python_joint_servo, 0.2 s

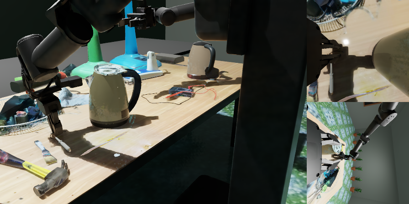R joints -45 -45 68 -96 -51 -9 51, 373 25 349, -18 98 -9, 98 18 1, 49. L joints -24 51 -43 -58 -29 -21 -59, 357 423 16, -5 -14 -99, -96 27 1, 21. Camera -443 951 436, 55 -76 -33, -81 -59 0
right.servo_j([-0.780, -0.778, 1.186, -1.676, -0.894, -0.150, 0.894])
right.gripper.move(0.049)
left.servo_j([-0.415, 0.898, -0.757, -1.005, -0.498, -0.372, -1.025])
left.gripper.move(0.021)

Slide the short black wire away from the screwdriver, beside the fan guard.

right.gripper.move(0.050)
left.servo_j([-0.415, 0.898, -0.757, -1.005, -0.498, -0.372, -1.023])
left.gripper.move(0.017)
